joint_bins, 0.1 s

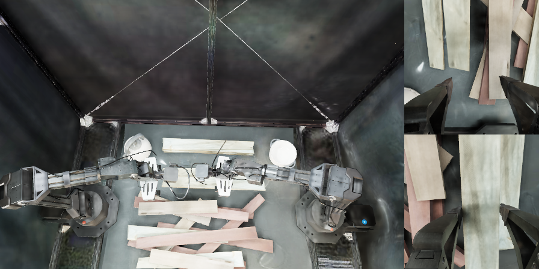R joints -16 10 12 4 54 -18, 108 -41 119, 0 25 -97, 100 1 0, 47. L joints 17 -19 35 -3 61 15, 79 183 175, 1 -26 -97, -100 -5 0, 62. Camera -190 11 1251, 41 1 -91, 3 -100 0

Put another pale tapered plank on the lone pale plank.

125 131 125 128 129 126 141 123 129 128 129 127 124 254
